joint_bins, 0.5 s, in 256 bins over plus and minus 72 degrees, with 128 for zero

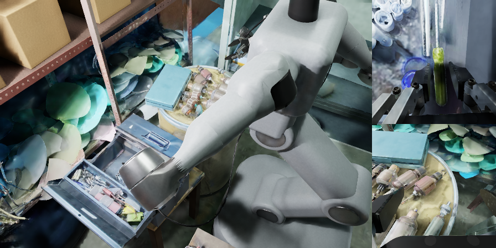R joints -114 77 72 135 18 -30 -40, 307 -325 317, 78 22 -58, 28 -96 2, 100. L joints 4 -27 91 -98 -114 4 -13, 309 258 15, 21 -29 -93, 3 -95 31, 25. Camera -82 755 1109, 32 -58 -75, -87 -49 0

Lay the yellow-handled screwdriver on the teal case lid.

128 128 128 128 128 128 128 255 122 140 128 117 131 134 126 0
